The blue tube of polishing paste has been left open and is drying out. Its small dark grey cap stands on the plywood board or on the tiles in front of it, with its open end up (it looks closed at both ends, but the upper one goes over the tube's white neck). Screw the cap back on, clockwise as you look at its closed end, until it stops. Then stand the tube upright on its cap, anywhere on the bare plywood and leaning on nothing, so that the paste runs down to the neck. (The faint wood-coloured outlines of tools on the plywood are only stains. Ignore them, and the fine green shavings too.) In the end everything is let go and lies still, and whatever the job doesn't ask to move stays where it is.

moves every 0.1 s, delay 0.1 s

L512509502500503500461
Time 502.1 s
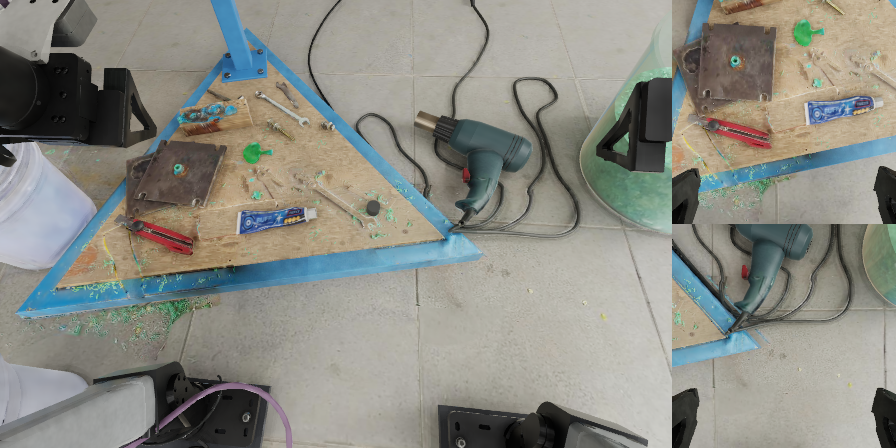C564 R572565297502591541600501491090 L434566307503590544600499495090

L524518503500506500461
L545532506500510500479
L557537510502512500500
L564538514504512500500
L564537518505511500500
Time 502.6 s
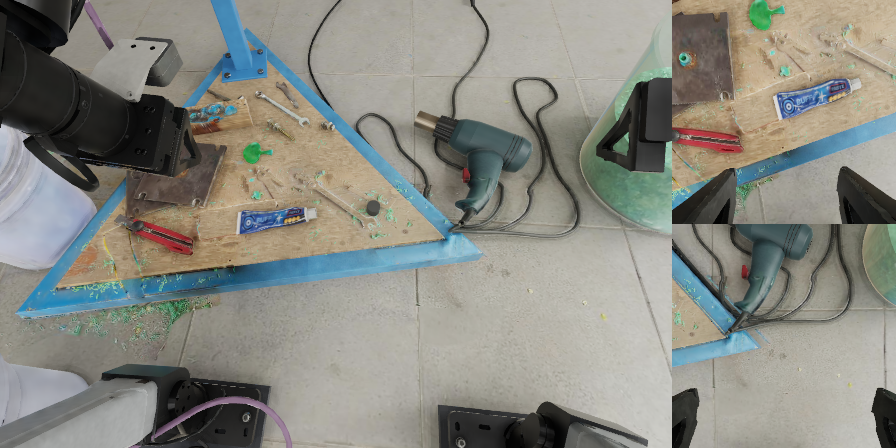C564 R572565297502591541600501491090 L449578307510592537598498479052

L565536520506510500500
L566538522505510499500
L567541522505510499500
L567541522505510498500
L567543522505510498500
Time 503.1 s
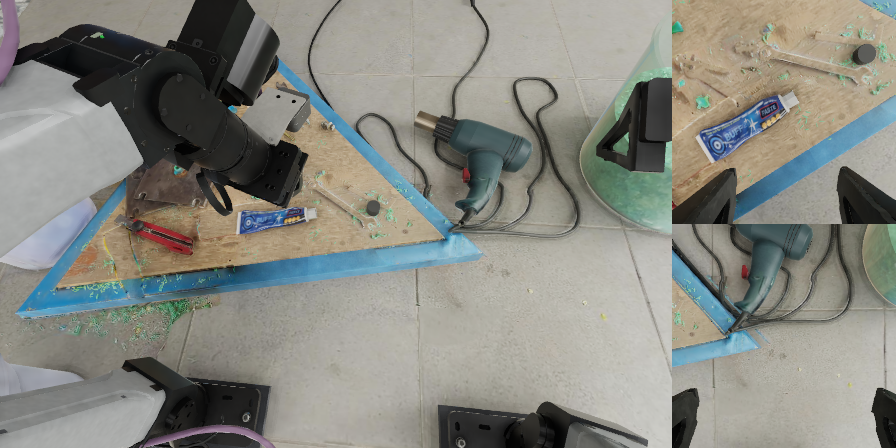C564 R572565297502591541600501491090 L477596310516593533591499458052

L566545522505511497500
L559548522505511497500
L553550521505511497500
L538542518505510497500
L528534515505509497500
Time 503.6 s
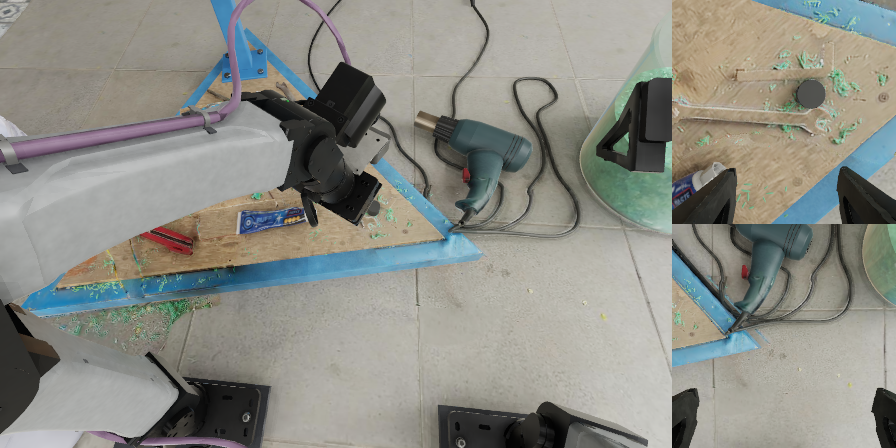C564 R572565297502591541600501491090 L500620316521593529582500443052

L517518511505506497500
L512507508504504497500
L509501504503503497500
L506501501501503498500
L505502499
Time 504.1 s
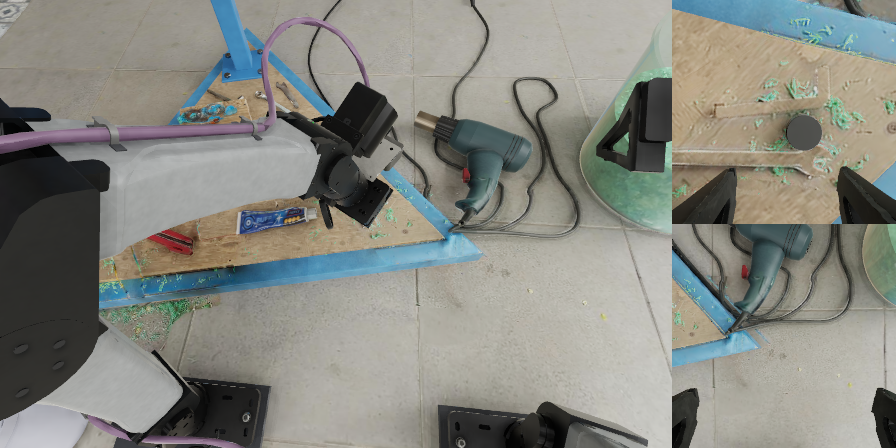C564 R572565297502591541600501491090 L503623319523592533580501441052

L504503498
L504503499
L503503499
L503503499
L503503499
L503503499
L503503499
L503503499
L502503498
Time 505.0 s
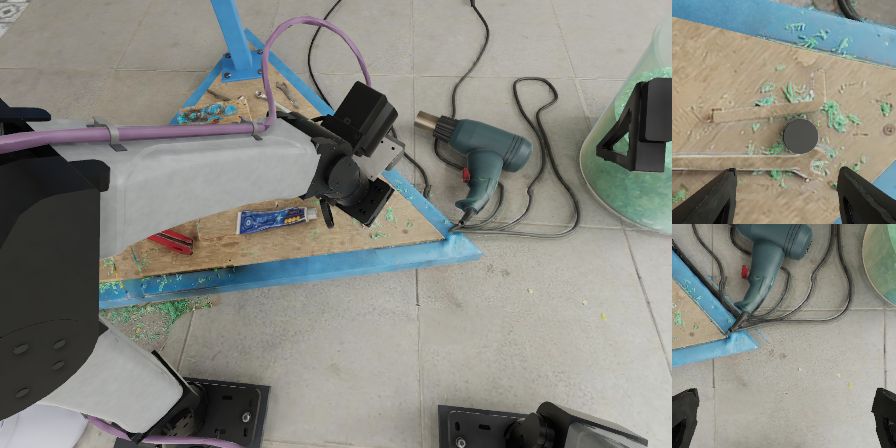C564 R572565297502591541600501491090 L504623319525591533579500439052

L501503498
L501503498
L501502499
L501502499
L500502499
L500502499
L501502499
L500502499
L500502499
L500502499
L500502499
L506510500
L510516501
L512517501
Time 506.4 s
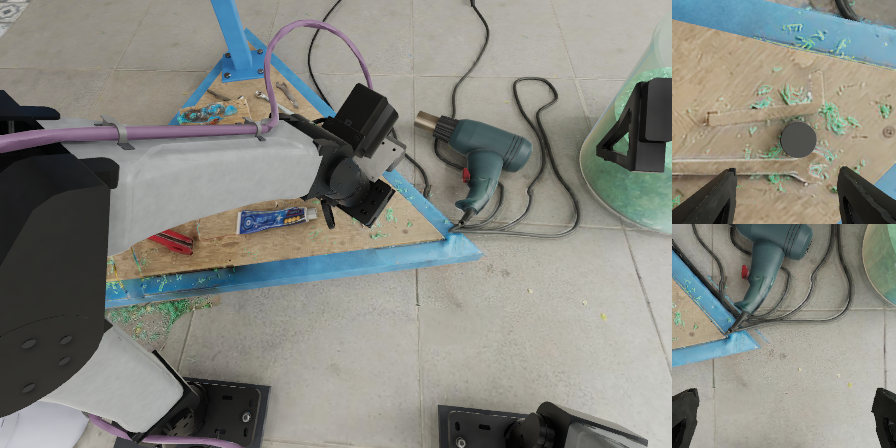C564 R572565297502591541600501491090 L505626319525592531579500438052

L510514503
L508509506
L506508508502498499500
L505507507
L505506507
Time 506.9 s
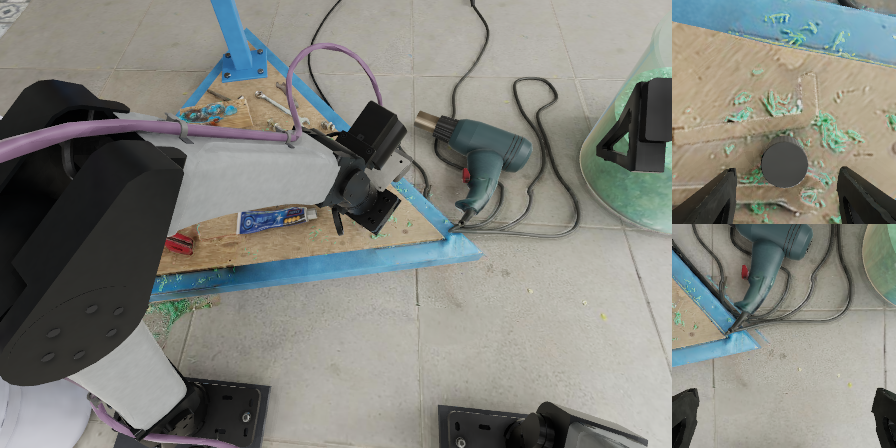C564 R572565297502591541600501491090 L507632319525592530578500437052

L505505507
L505505507
L504504507
L504501506
L503498505502498499500
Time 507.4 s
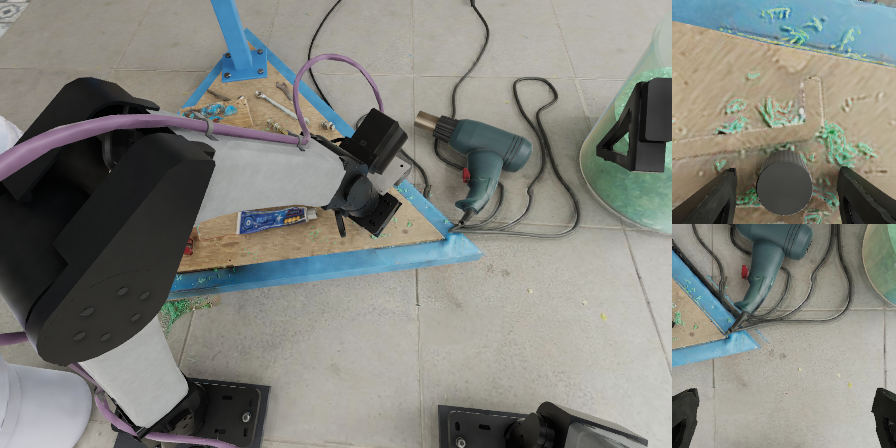C564 R572565297502591541600501491090 L508636320525592530578500437051

L503497505
L502497504
L502498503
L502498503
L501498503
L501498503
L501498503
L501498503
L501498503
L501498503
L501498503
L501498503
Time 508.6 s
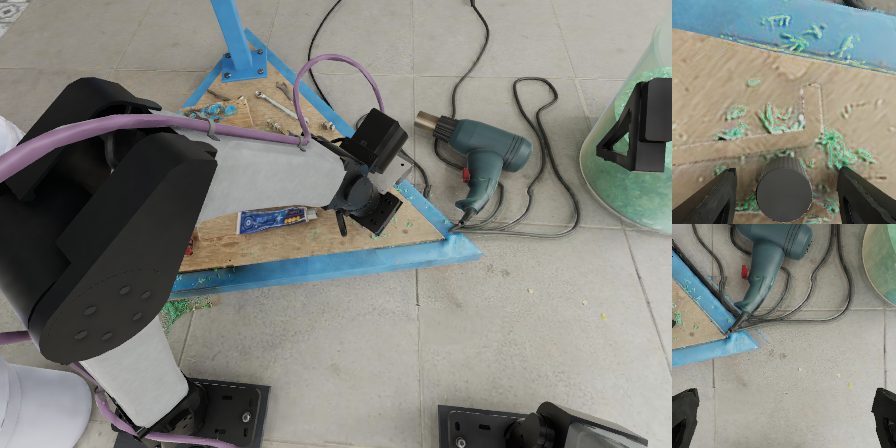C564 R572565297502591541600501491090 L509635321525592531578499438051

R500500500500500500466 L502498503501499500464
R500500500500500500466 L501498503501499500464
R500500500500500500482 L501498503501499500482
L501497503501499500492
L501497503501500500492
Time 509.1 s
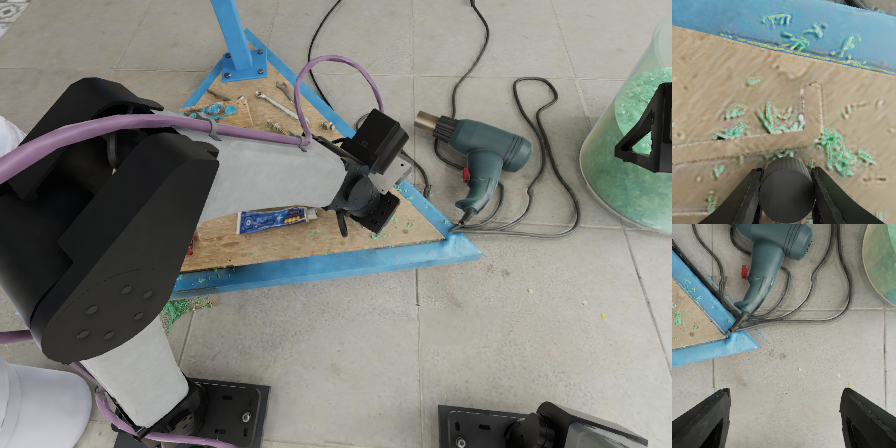C564 R572565297502591541600501491056 L509636321525592531579499438024

L501497503501500500492
R489505501506497505500 L502488503500496495490
R479510502512494509500 L501478503499492490490
R460517503521487517500 L499466501495484476490
R447515507529482523500 L498454499492477464490
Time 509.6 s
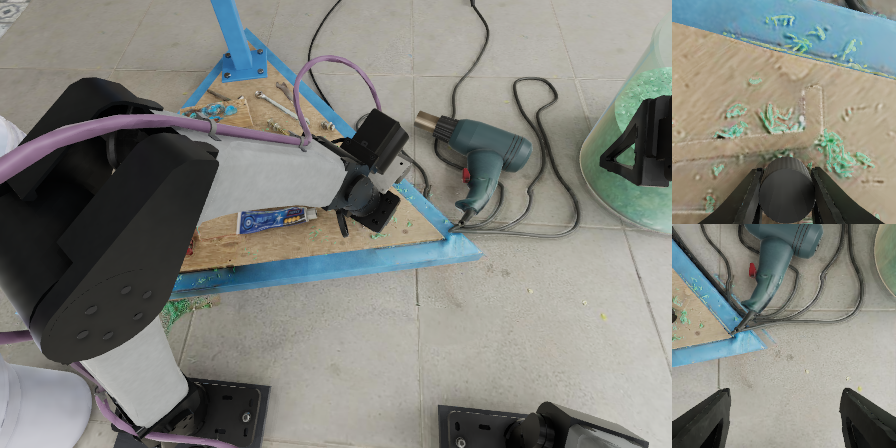C564 R567570295495589545600508495056 L509634320528591531582494443024

R439514511534476528500 L493446496488472454490
R436511516537472530500 L494444496485471449490
R435509518537468530500 L495445492481475446490
R433505517537465529500 L495444489479479445490
R435498515536464527500 L493441485476484444490
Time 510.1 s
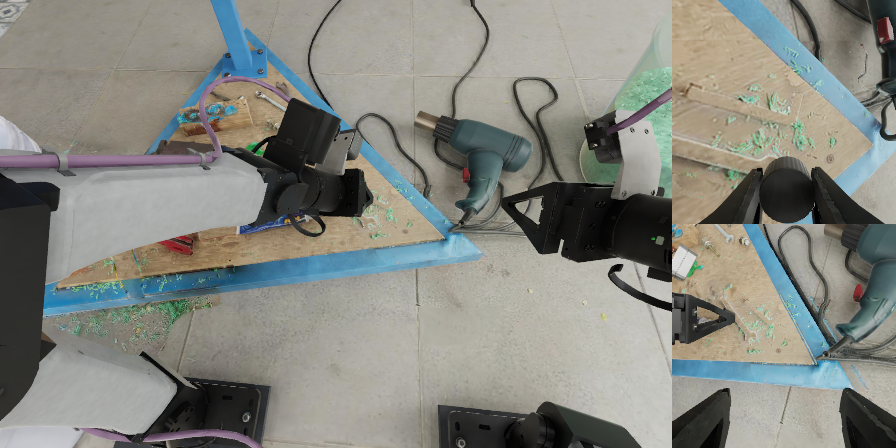C564 R546587295452562562587539529056 L502620317561572533579441483024

R436493512534463525500 L492437481475488443490
R442488511532464522500 L493433474473495444490
R447487509529466519500 L495430468472502445490
R453485507527469516500 L507436466474508452490
R457483505526471514500 L516443465477513459490
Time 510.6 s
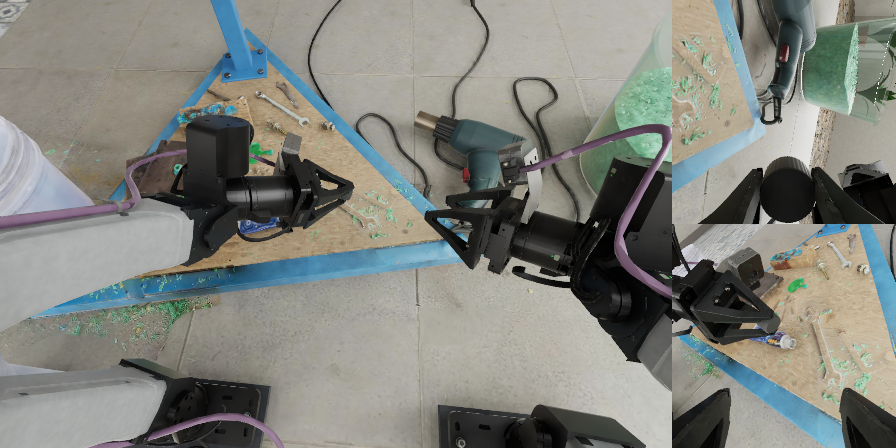C564 R525595300416528547555548569056 L497603310590533528527407524024

R465481504523475511500 L521456472483514470490
R472481502520479509500 L520467479488513478490
R483481499516486506500 L513478485494510487490
R490482498512491504500 L506484489498506492490
R495484497509494502500 L501487492501504495490
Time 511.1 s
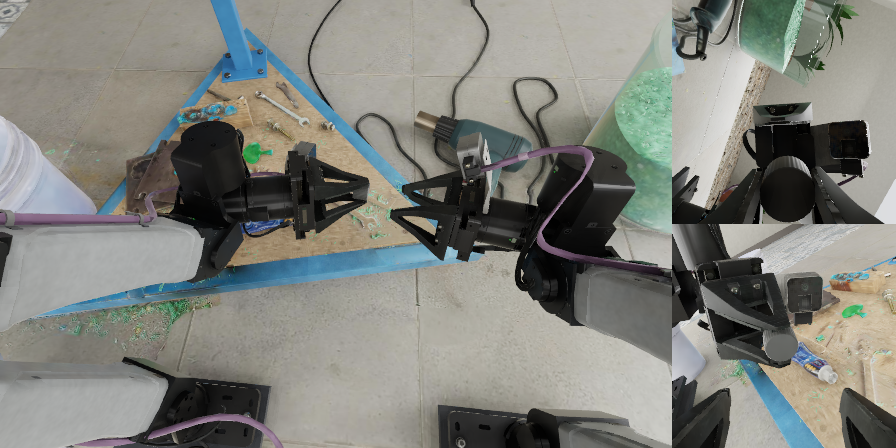C564 R516594302406513532535541585056 L504594305598513515506408539024

R496489497505495501500 L500492492502503497490
R496492497503496501500 L500494492502503498490
R496493498503497501500 L500496492502503498490
R497493498503497501500 L499496493503503498490
R497493498502497501500 L499496493503503499490
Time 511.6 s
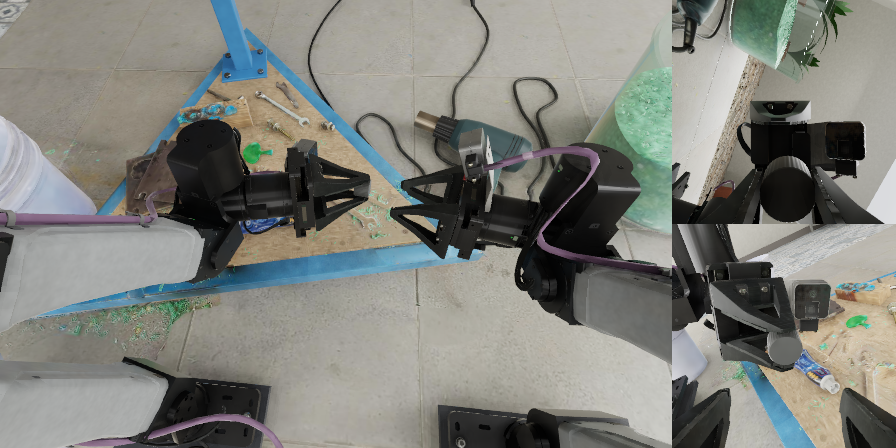C564 R515592302405511531532537587056 L504592305598510515503408540024

R497495498502497501500 L499497493502503499490
R497495498501497501500 L499498493502502499490
R497495498501497500500 L499498494502502499490
R497495498 L499498494502502499490
R497495498 L499497494503502499490
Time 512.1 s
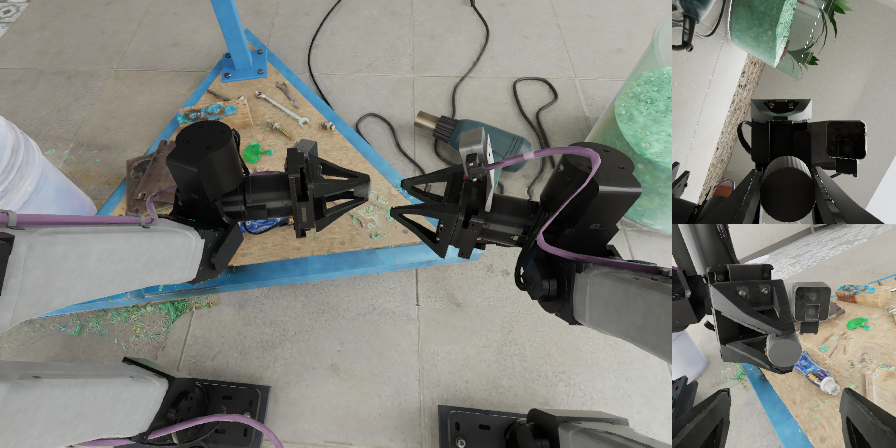C564 R515592302405511530532538587056 L504592304598510514503408540024

R497494498502497501500 L499497494503502499490
R497494498503497501500 L499498494502502499490
R497494498503497501500 L499498494502502499490
R497495498502498500500 L499498494502502499490
R497496498 L499498494502502500490
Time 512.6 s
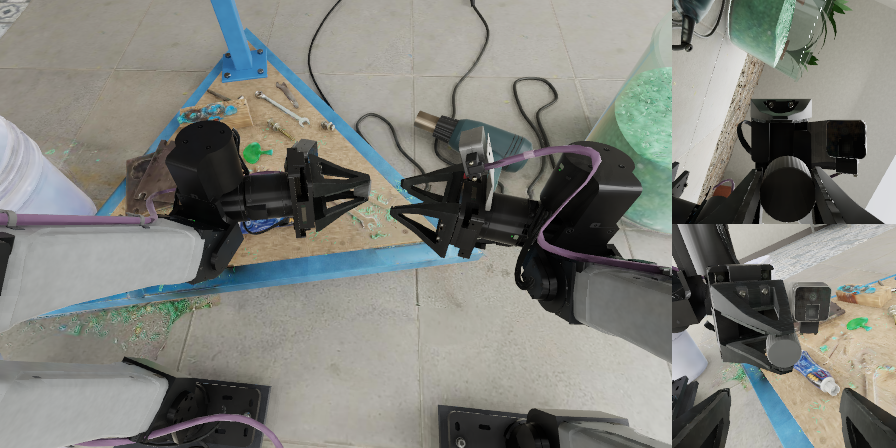C564 R515591302405511530532537587056 L504592304599510514503408540024

R497496498 L500498494502502500490
R497496498 L500498494503502500490
R497496498 L499498494503502499490
R497495498 L499498495503502499490
R497496498 L499498495503502499490
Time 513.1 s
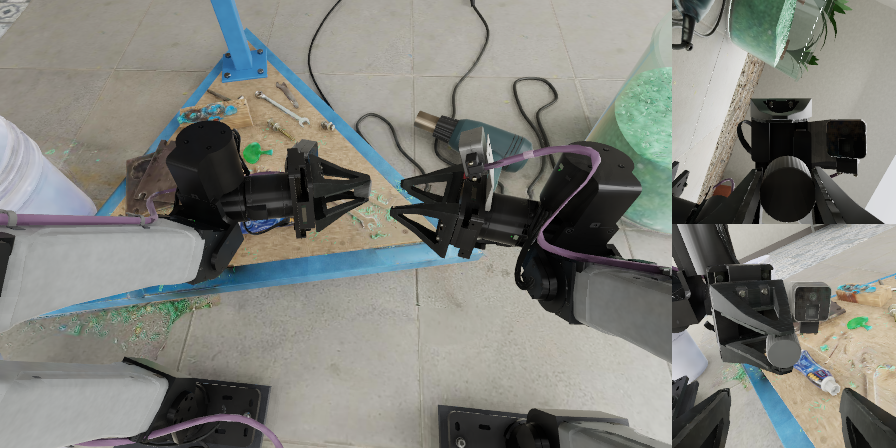C564 R515592302405511530532537587056 L504592304599510514503408540024

R497496498 L499498495502502500490
R497495498 L499498495502502500490
R491496500502498500500 L499498494502502500490
R485496501 L499497495503502499490
R479496504 L499497495503502499490
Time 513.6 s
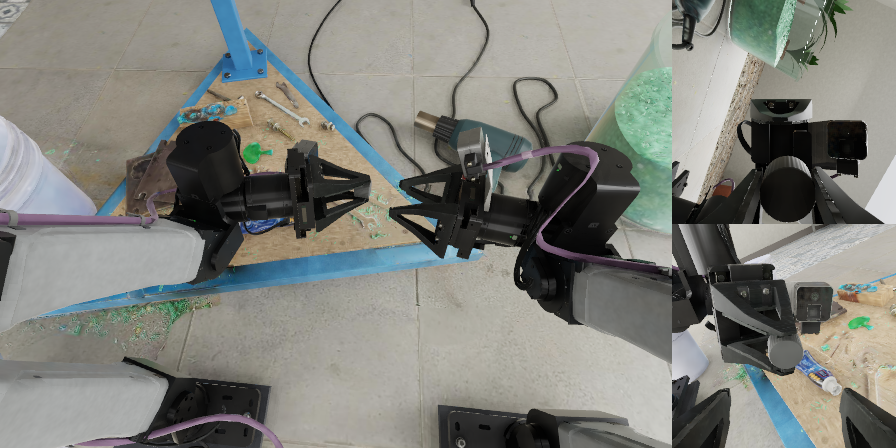C564 R513591301405511529531537588056 L504592304599510514503408540024

R478497507 L499497495503502499490
R479497510 L499497495503502499490
R480495512 L499497495503502499490
R484494512502502501500 L499497495503502499490
R487494511502502501500 L499498494503502500490
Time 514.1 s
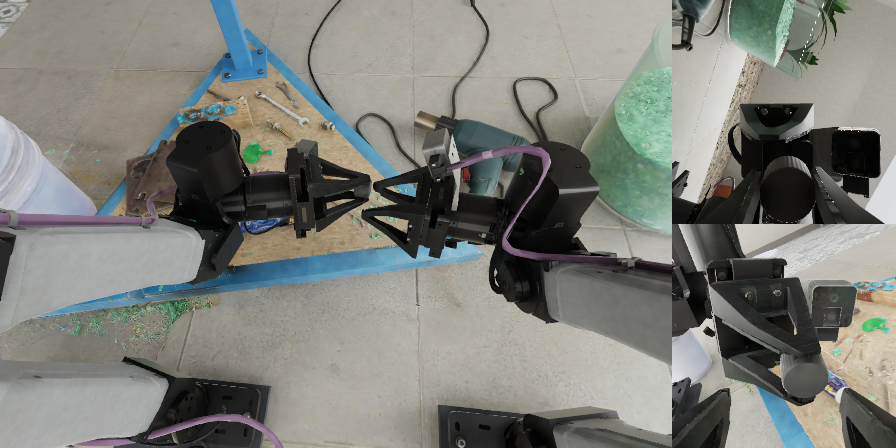C564 R505593302404512527529537588056 L504592304599510514503408540024

R491495509 L499498494503502500490
R493494507 L499498495502502500490
R495494506 L499498495
R497494505 L499498495
R497494504 L499498495
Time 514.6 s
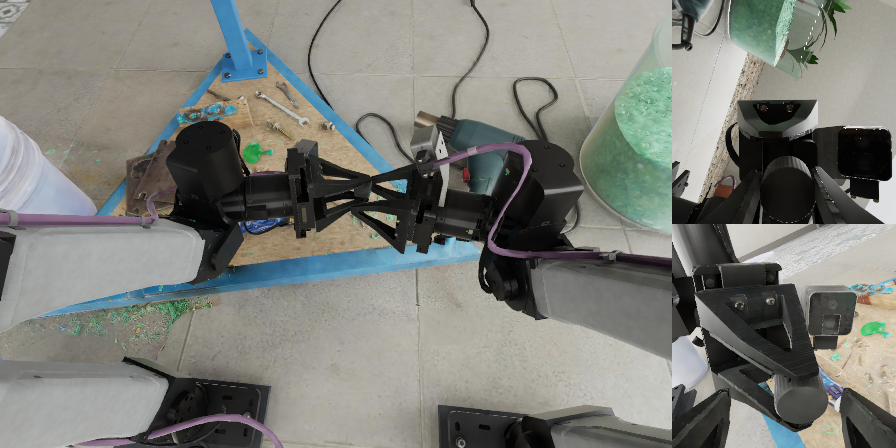C564 R503593304405512528531537588056 L504592304599509514503408539024

R497495504 L499498495
R497495503 L499498496
R497495503 L499498497
R497495503 L499498498
R497495503
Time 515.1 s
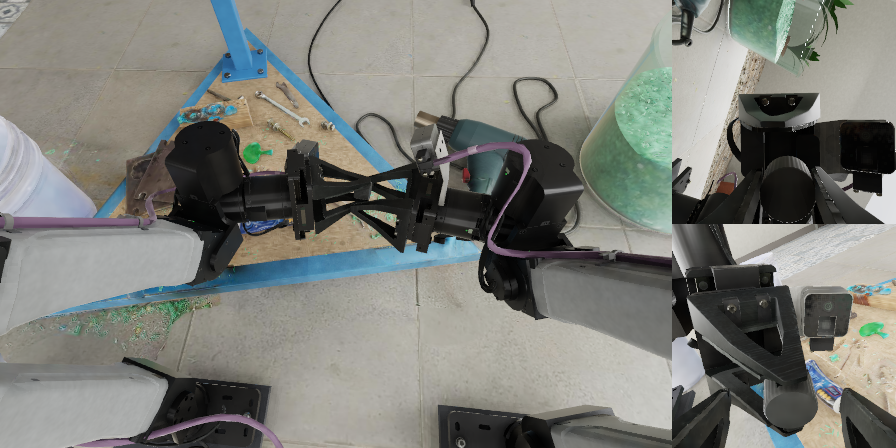C564 R503593304405512529531537587056 L504592303599509512504408539024

R497495503
R498496503
R499497502
hold
hold
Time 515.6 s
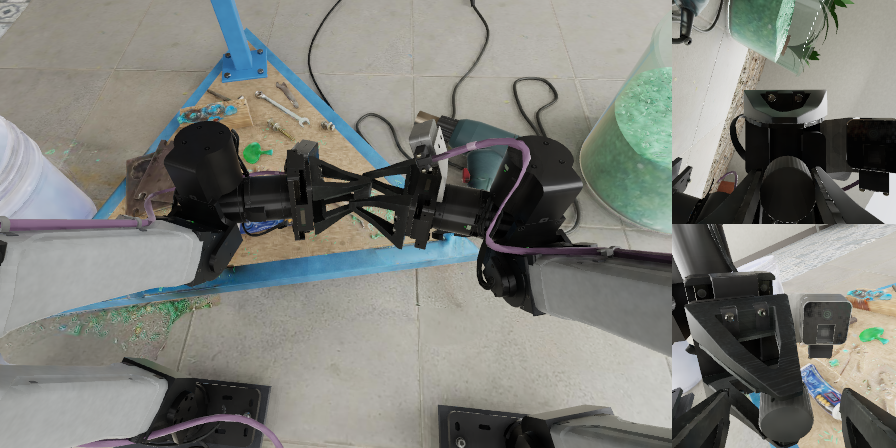C564 R503591305405511529530536588056 L504591303599509512504408538024

hold
hold
R500500500500500500460
R500500500500500500460
R500500500500500500480
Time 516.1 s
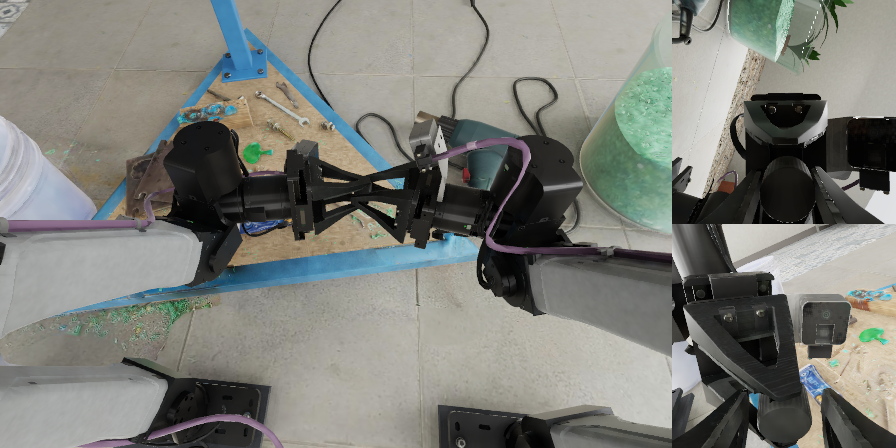C564 R503591305405511528530536588025 L504591303599509512504408538024

R500500500500500500492
R500500500501500500492
R500501500500500500492
L500500500500500500519
L500500500500500499519
L500500500500500499514
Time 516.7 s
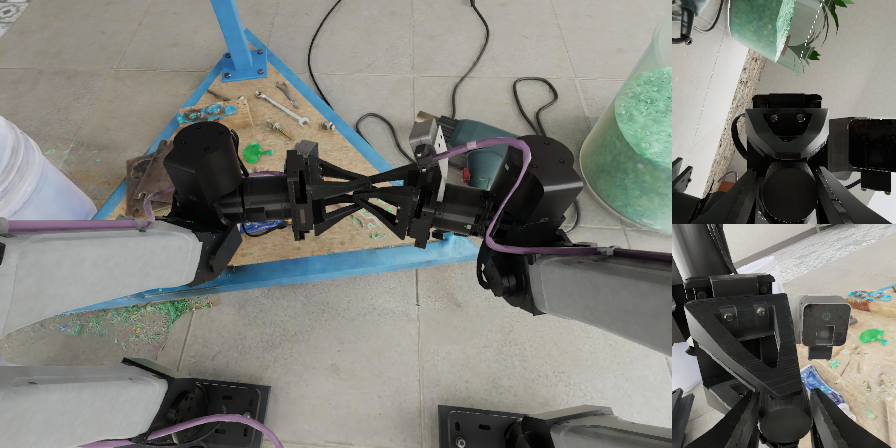C564 R503591305405510528530536588025 L504592303599509512504408538035

hold
hold
hold
R506500498506499497490 L490500505499499500500
R513499496512499495490 L480501508498498501500
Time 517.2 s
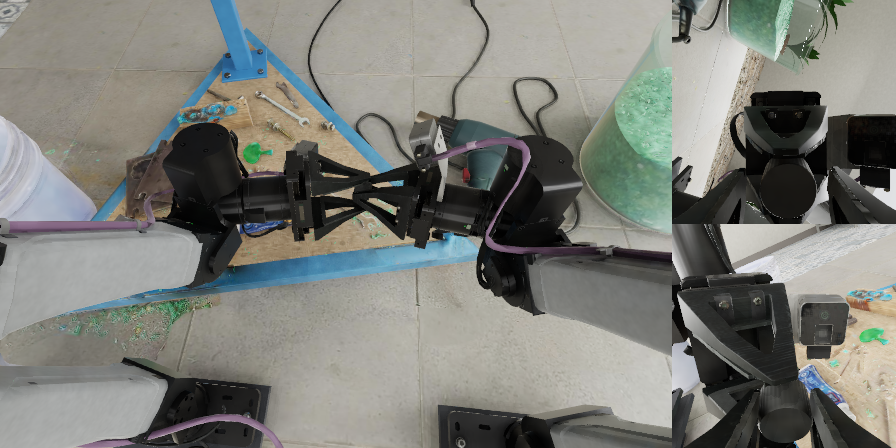C564 R503591305405511528530536588025 L504591302599509512504407538042

R516499495527498488490 L475507526488490506500
R517498494541497482490 L476512542480483511500
R514501494551495477490 L476519552472477516521
R513505497555495474490 L470528557467472520521
R509508503558495472490 L460542549461469525511
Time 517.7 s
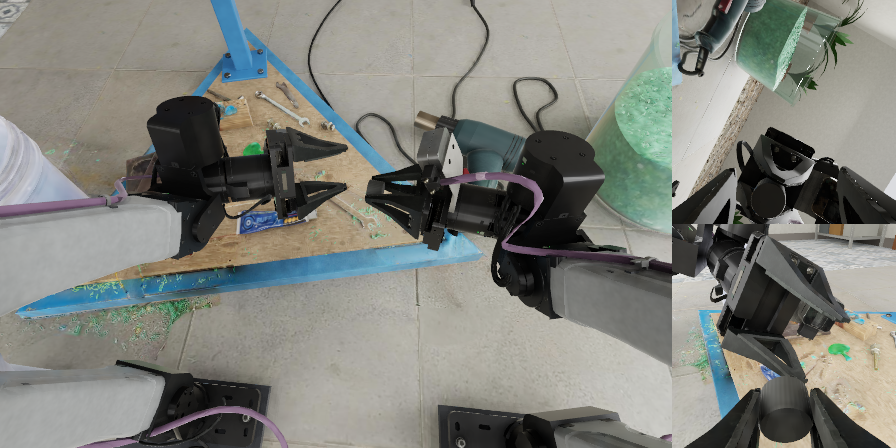C564 R507590304406514532531495595024 L496592315595519525504415553057

R505509506560495471490 L453552540457468528500
R501508510562496471490 L446557523454470531500
R499508511563496471490 L441557509453472532500
R497509512563496471490 L437552491453474533500
R496509513563497470490 L435547477452477533500
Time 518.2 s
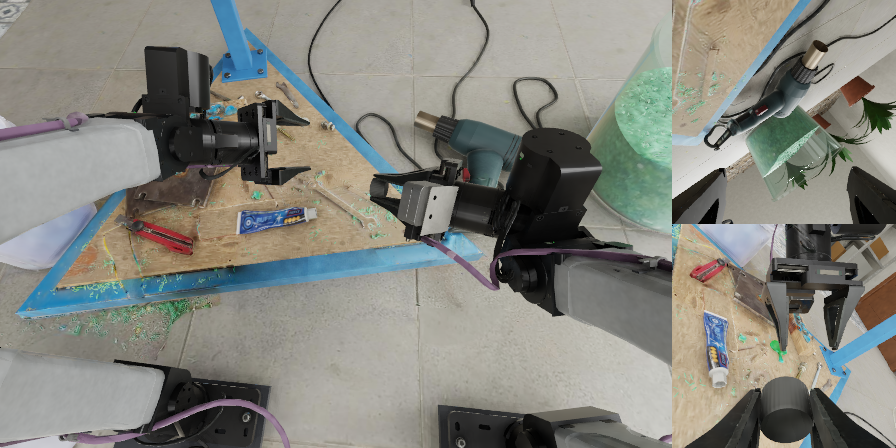C564 R507593307410519540510421560024 L478604331568563537498451587062

R497508513561498472490 L439539462454481532500
R498507511559498473490 L443531453455484531500
R500508508549498477490 L455524450461488526500
R502507506540499481490 L465519452466491522500
R502504503526499488490 L476514462475493515500
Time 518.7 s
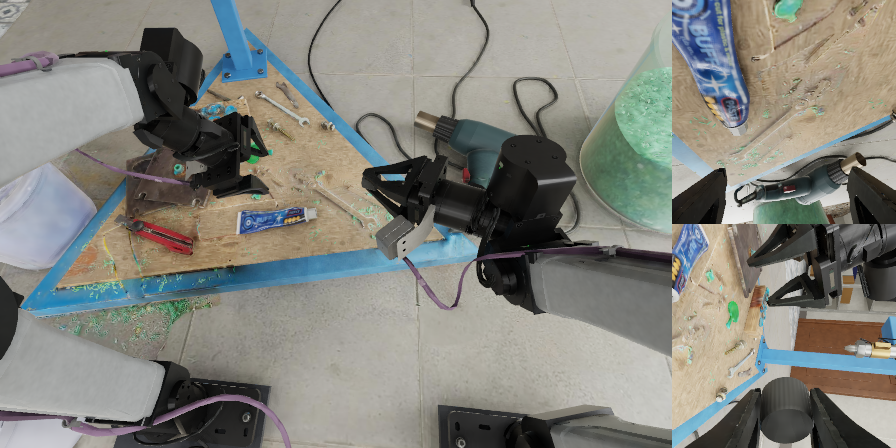C564 R505595311414516548482402499024 L462612322539591514491488599062

R502503499516499492490 L483509473482495510500
R501503497508499496490 L489505482488497507500
R501504496504500497490 L491503487491498505500
R501505496 L492503490492498504500
R501506495 L493503491493498504500
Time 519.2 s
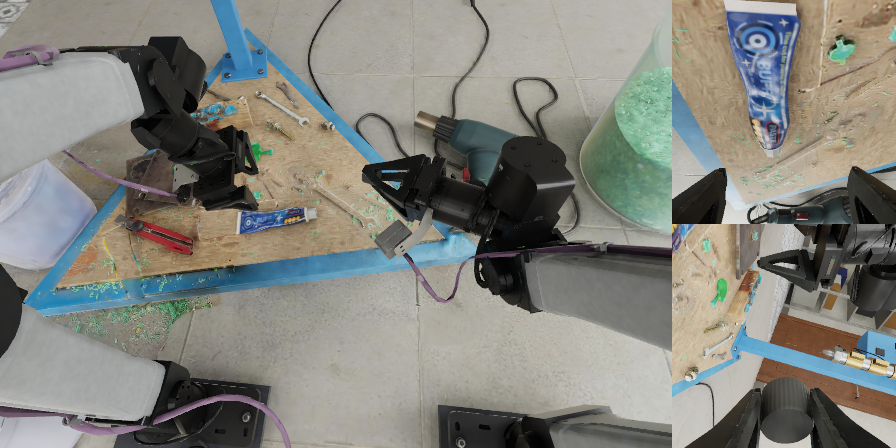C564 R505594312414513550477404485024 L459614318534594507489496599062

R501506495 L493503491493498504500
R501506495 L494503492493498504500
R501506495 L494503492493498503500
R501506495 L494502492493499503500
R501506495 L494502492493499503500
R501506495 L494502492493499503500
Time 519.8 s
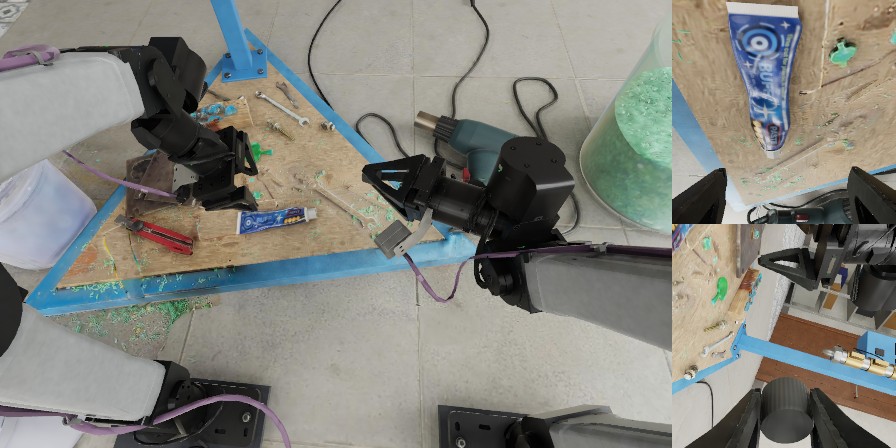C564 R505594312414513550476404485024 L459614318533594507488497599062

R501506495 L494502491493499503500
R501505496 L494503491493499503500
R501502497 L494503491493499503500
L494503491494499503500
L494503491493499503500
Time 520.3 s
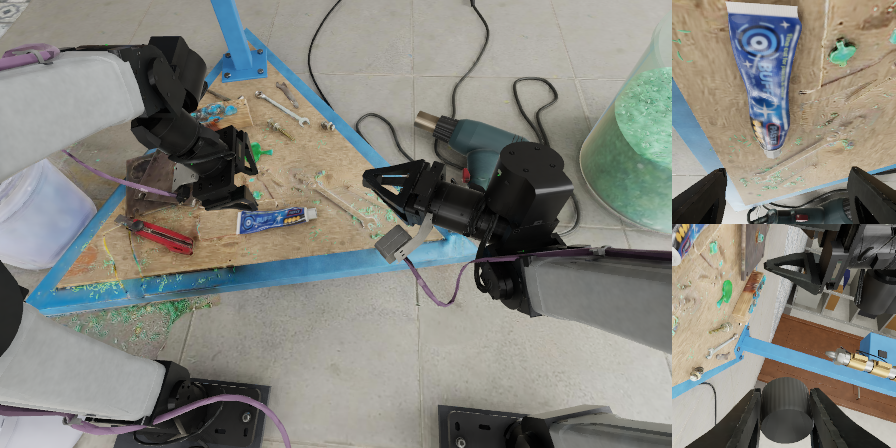C564 R506596311415514550475404486024 L459614318533594507488497599062

L494503491493499503500
L494503491493499503500
L501515491494500503500
L508527491494500503500
L516540492494501503500
L521547492495502503500
L520544496496501503500
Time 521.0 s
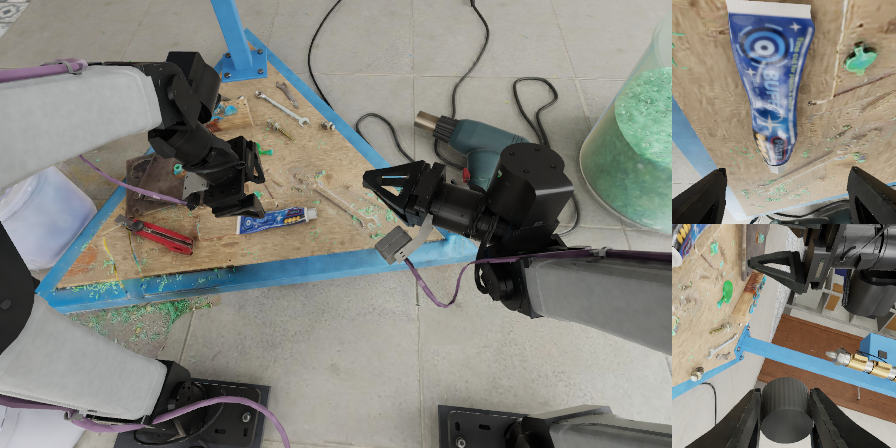C564 R506596311414514550475404485024 L463623317532595503490501600062

L516538499498500502500
L511529501
L508524500499498502500
L506519497498498502500
L504517495497498503500
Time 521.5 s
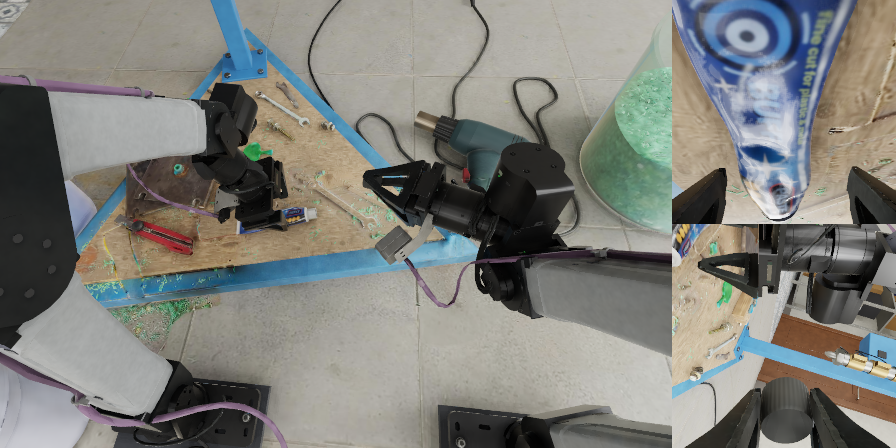C564 R506596311415514550475404486024 L469633318533594504491499600062

L501513493497499503500
L499510492496499503500
L498508491496499503500
L497508490495499503500
L497508490495500503500
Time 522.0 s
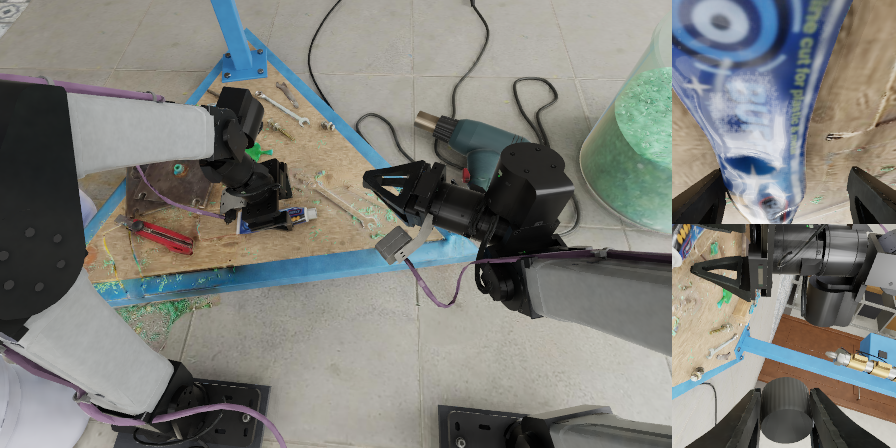C564 R506596311415515550475404486024 L470635319533594505490498600062

L497508489495500503500
L497508489495500503500
L497507489495500503500
L497507489495500503500
L497507489495500503500
L497507489495500503500
L497508489495500503500
L498507490495500503500
L498505492496500502500
L499505492496500502500
L499505492496500501500
L499505492496500501500
L499505492496500501500
L499505492496500502500
L499505492496500502500
L499505492496500502500
L499504492496500501500
L499504492496500501500
L499504492496500501500
L499505489496500501495
L499505487496500502495
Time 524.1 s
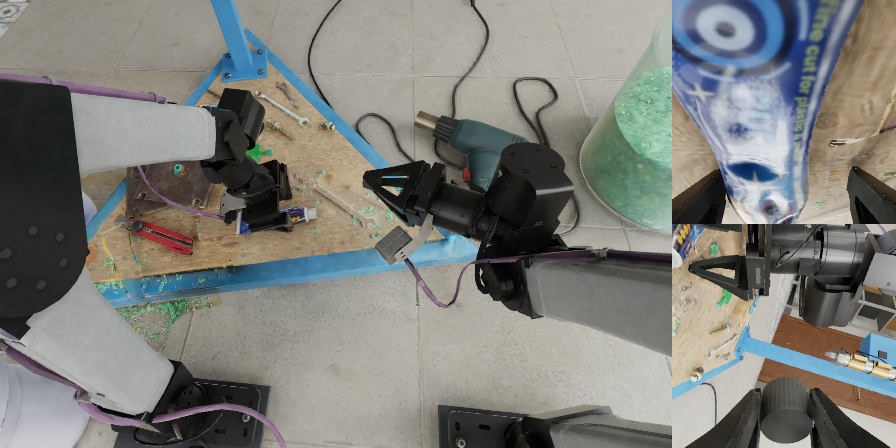C564 R506596311414515550475404486024 L470635318532595504490499599061

L499504487497500502460
L499504489497500501460
L498503492498500501461
L498502491498500502464
L498502491498500502464
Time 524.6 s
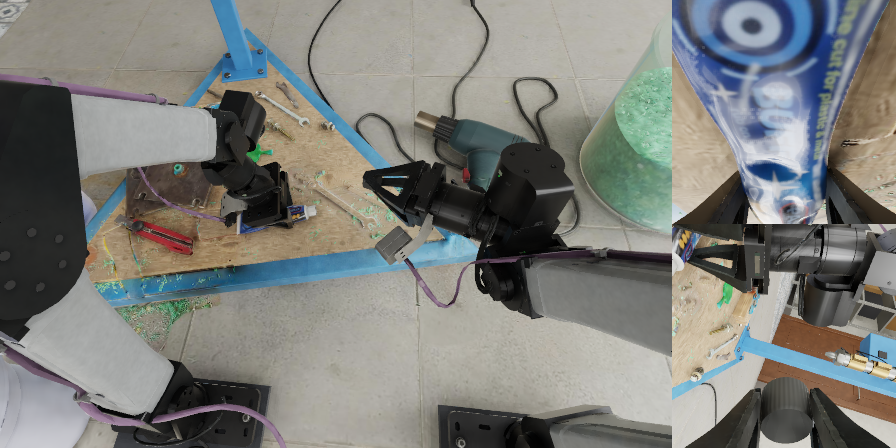C564 R506596311414515550475404486024 L470635317532595503490500599038

L498502492498500501464
L498489491
L498475492
L500452495498511500490
L504430505500522498490
L513416518503530495490
L518416517501534494490
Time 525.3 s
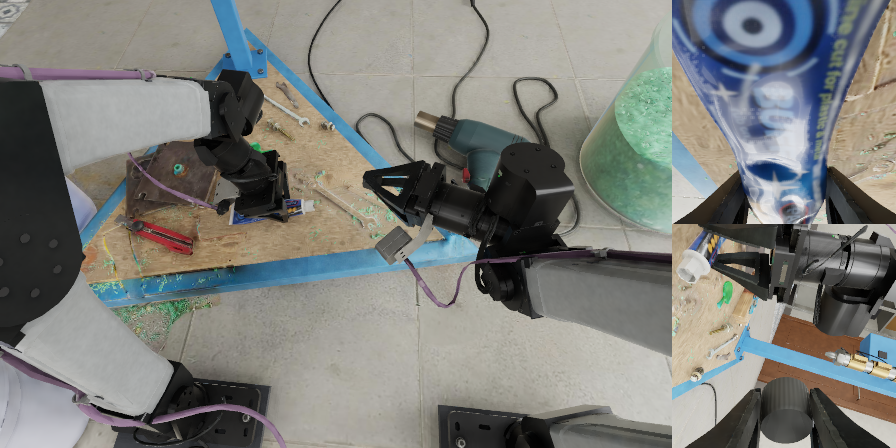C564 R506596311414515550475404486024 L471620321531595499503500600038

L528434504496535495490
L536453493492535496490
L536474479490529497490
L531485474492523496490
L516491477494514497490
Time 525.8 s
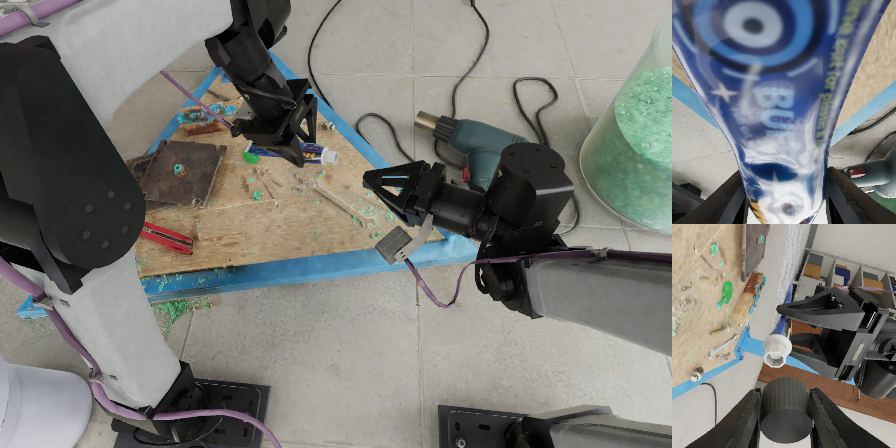C564 R506596311414515550475404486024 L484603325531594485541501591038

L507492487496508497490
L503492496499504497490
L502492499500502497490
L502492500500501497490
L502492500501501497490
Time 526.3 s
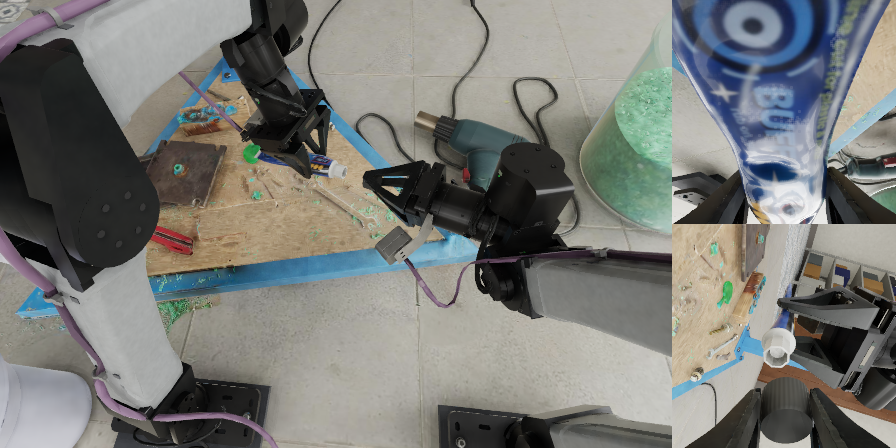C564 R506596311414515550475404486024 L485603322530593480546504589038

L502492501501501497490
L502492501501501497490
L502492501501500497490
L502492501501500497490
L502492501501500497490
L502492501501500497490
L502492501501500497490
L502492501
L502493501
L501494500
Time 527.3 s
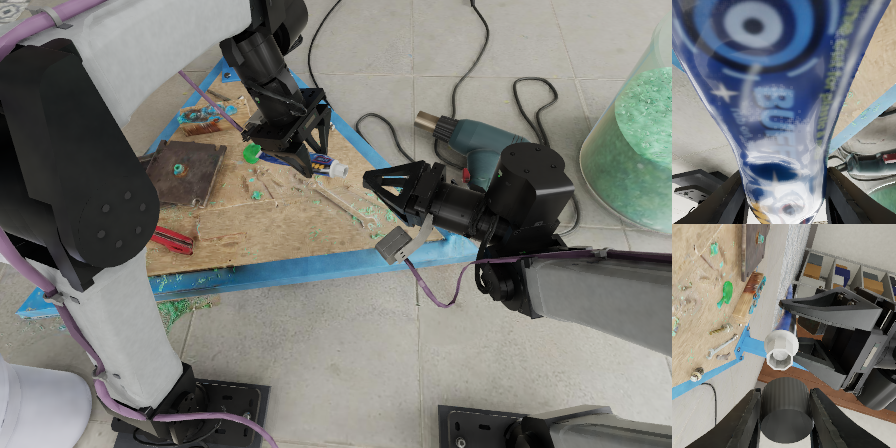C564 R506596311414515550475404486024 L486602322532593480547503588038

L501495500
L500496500
R498500503500498501490 L500496500
R496499505500497501490 L500496500
R494499508500496502490 L500496500
R493498511500495502490 L500496500
R494497510500496502490 L500496500
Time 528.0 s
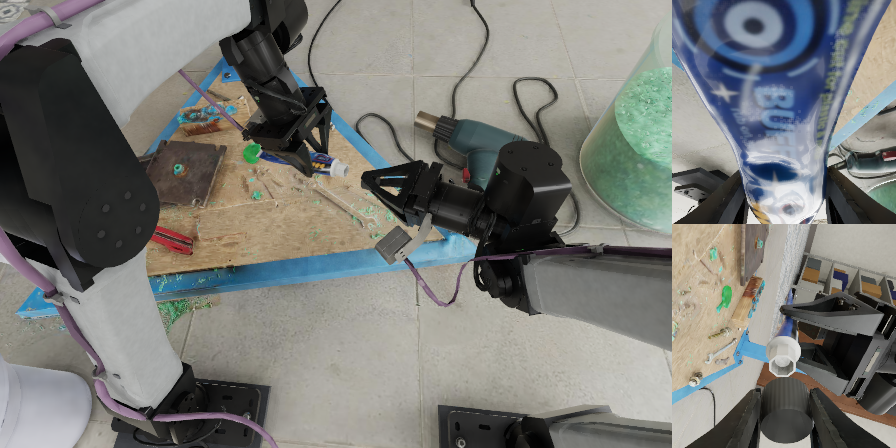C564 R505596312413514547477404485024 L486602322532593480547503588038

R495497508500497502490 L500496500
R497498506 L500496500
R498499506 L501496500
R498499506 L501497500
R498498505 L500497500
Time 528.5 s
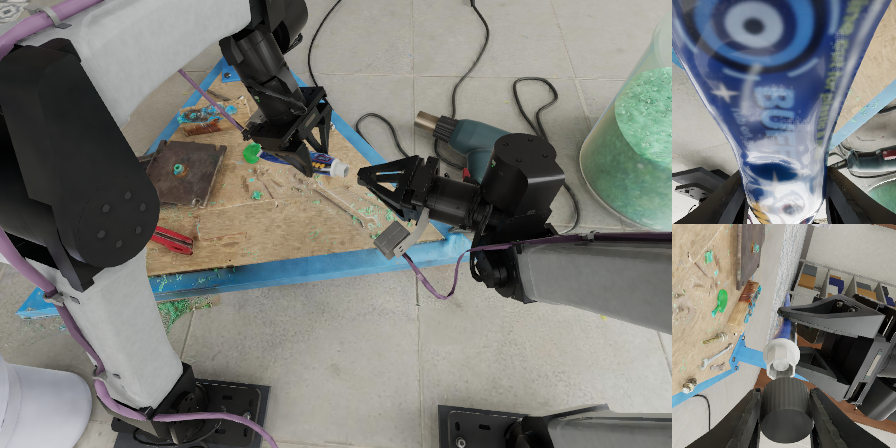C564 R504596312412513545478404484024 L486602322532592480547503588038

R498498506 L500497500
R499499506 L500497500
R499499506 L500497500
R499499506 L500497500
R499499506 L500497500
R499499506 L500497500
R498499506 L500497500
R498499505 L500498501
R499499504 L500498501
R500499504 L500498500
R500499504 L500498500
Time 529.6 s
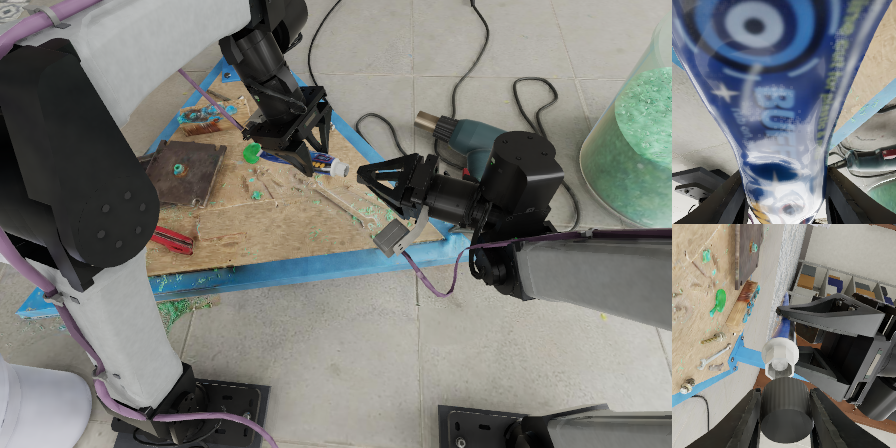C564 R504596313411513544478404484024 L486601322532592480547503588038

R499499503 L500498500
R499499503
R499500503
R500499504
R499499504
R499500503
R499500503
R500500504
R500500504
R494502505500500500508
R488504507
R486504509
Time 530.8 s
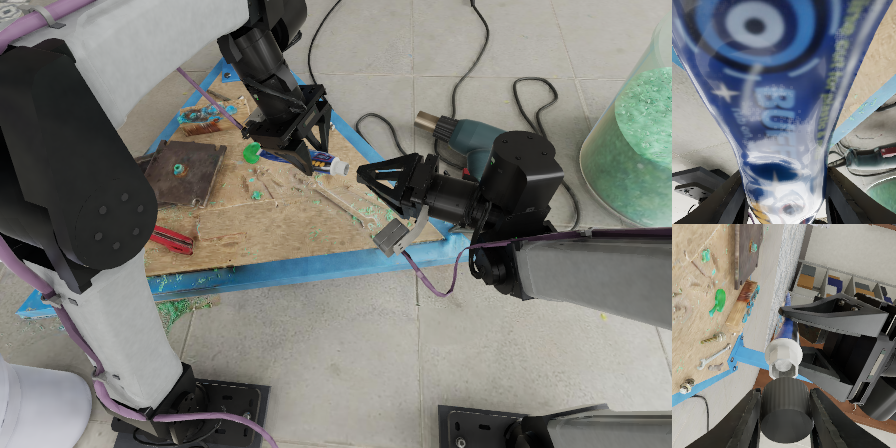C564 R503596313411513544478404484024 L486601322533592480547502588038

R485503510
R487501512
R487500512
R488501512
R487502509
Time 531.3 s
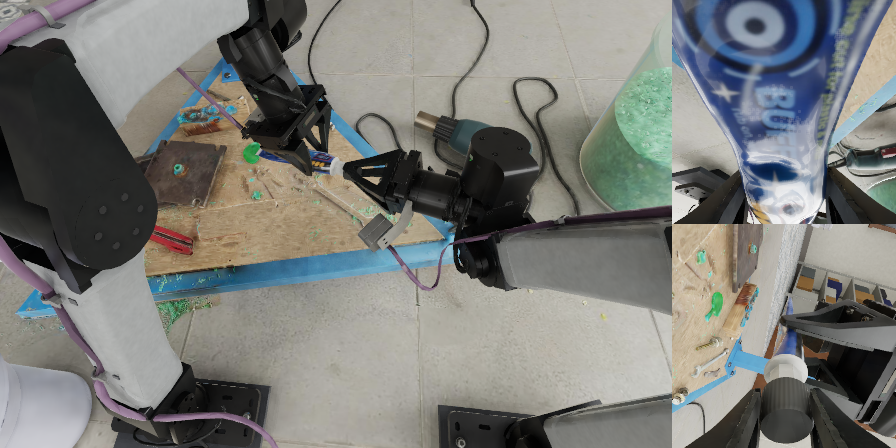C564 R498597316411513544478404483024 L486601322532593480547503588038

R489503507
R490503507
R490503507
R489503508
R491502507
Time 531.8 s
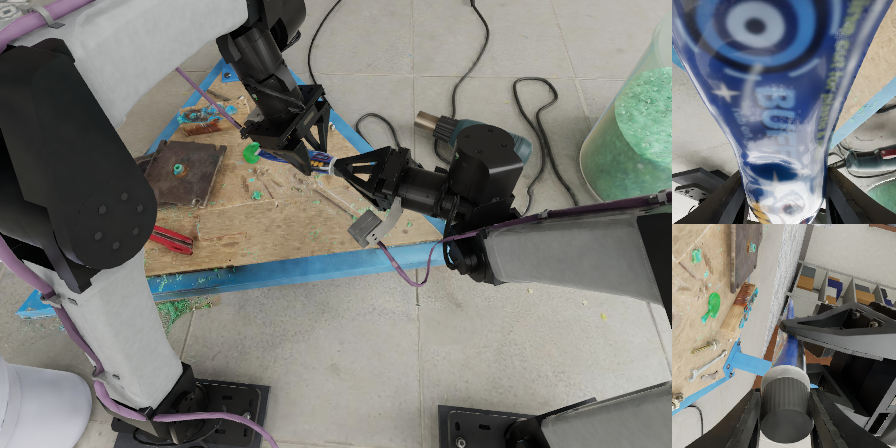C564 R495597317411513544478404483024 L485601322532593481546503589038

R493502505 L502500499
R494501504481504509500 L504500498
R494502503462506518500 L504500498
R494502503447508526500 L504499498
R494501503437509530500 L504500498
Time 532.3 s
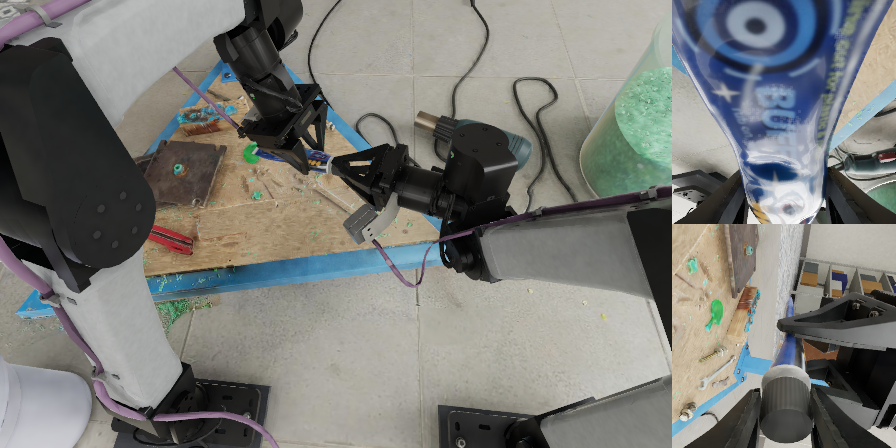C564 R495597318412513545488401506024 L485601322532593481546503589038

R495501503434509532500 L504500499
R495501503431510534500 L504500499
R495501503429510535500 L504500499
R495501503429510535500 L503500500
R496501503429510534500 L502501500
